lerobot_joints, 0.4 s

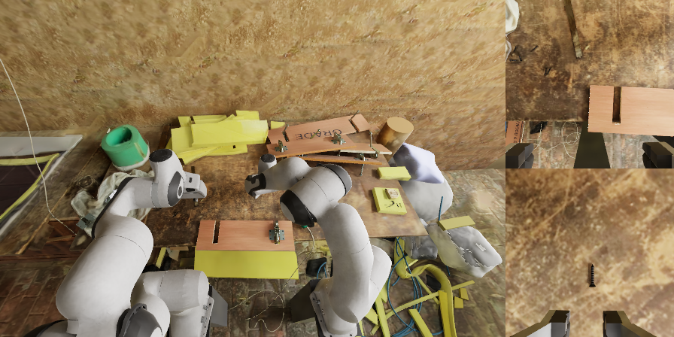R joints 42 35 -16 -118 21 151 9, 531 -49 62, 1 3 -100, 72 -69 -1, 24. L joints 1 -39 -1 -158 0 119 45, 332 308 328, 2 1 -100, 0 -100 -1, 78. Camera -117 35 1091, 62 -2 -79, -4 -100 -1
{"right_j1.pos": 42.0, "right_j2.pos": 34.5, "right_j3.pos": -15.6, "right_j4.pos": -117.6, "right_j5.pos": 21.0, "right_j6.pos": 150.9, "right_j7.pos": 9.4, "right_grip.pos": 30, "left_j1.pos": 1.1, "left_j2.pos": -39.3, "left_j3.pos": -0.9, "left_j4.pos": -157.6, "left_j5.pos": 0.2, "left_j6.pos": 119.3, "left_j7.pos": 45.3, "left_grip.pos": 100}

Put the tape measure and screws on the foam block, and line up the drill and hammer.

{"right_j1.pos": 42.8, "right_j2.pos": 37.1, "right_j3.pos": -16.6, "right_j4.pos": -114.0, "right_j5.pos": 19.2, "right_j6.pos": 148.3, "right_j7.pos": 11.9, "right_grip.pos": 30, "left_j1.pos": 1.1, "left_j2.pos": -39.3, "left_j3.pos": -0.9, "left_j4.pos": -157.6, "left_j5.pos": 0.2, "left_j6.pos": 119.3, "left_j7.pos": 45.3, "left_grip.pos": 100}
